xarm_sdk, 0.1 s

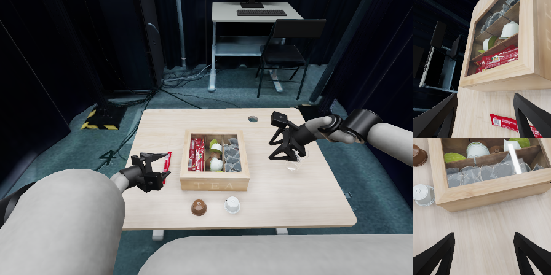R 493 -153 151, 13 62 -77, 97 -22 -1, 61. L 453 191 133, 61 -73 -30, -54 -11 -83, 58. Base. Camera 64 62 653, 70 0 -72, -1 -100 0
right.set_servo_cartesian([493.0, -152.8, 150.8, -178.9, -39.7, 76.3])
right.set_gripper_position(580)
left.set_servo_cartesian([453.3, 190.9, 132.8, -110.0, -27.7, -130.2])
left.set_gripper_position(547)
base.move(0.0, 0.0, 0.0)

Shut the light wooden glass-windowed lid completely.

right.set_servo_cartesian([492.9, -152.7, 150.7, -178.8, -39.7, 76.3])
right.set_gripper_position(592)
left.set_servo_cartesian([453.6, 191.1, 134.3, -109.9, -27.7, -130.2])
left.set_gripper_position(544)
